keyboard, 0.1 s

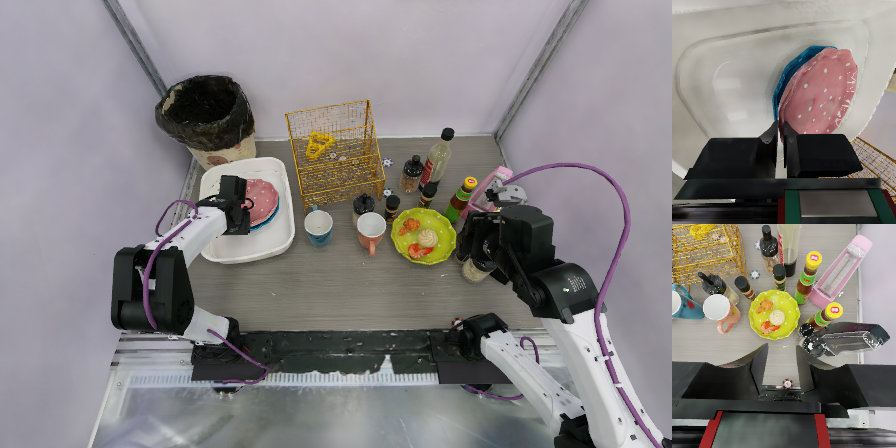R 291 610 323, -3 57 82, 100 2 2, 43. L -298 777 457, -36 85 38, -3 -42 91, 6. Camera 849, -2 86 51, 100 3 0

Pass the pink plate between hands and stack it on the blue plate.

R> w1 L> f3 x6
